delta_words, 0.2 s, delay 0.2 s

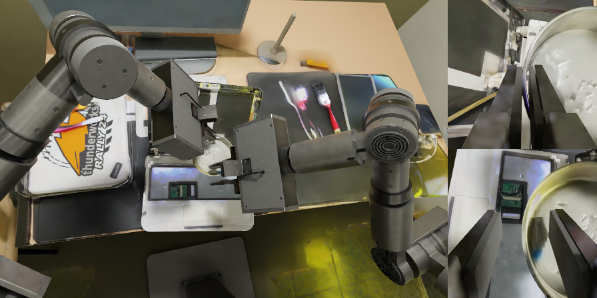R 72 493 115, -58 81 2, -12 -11 99, 26. L 58 499 201, 59 80 -3, 11 -11 -99, 3. Camera 652, 16 93 32, 98 -17 0

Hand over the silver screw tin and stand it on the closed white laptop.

R right 26 up 22 away 13 tipnear 1 cw 1 tipleft 1 close 1 L left 15 near 2 tipaway 0 close 3
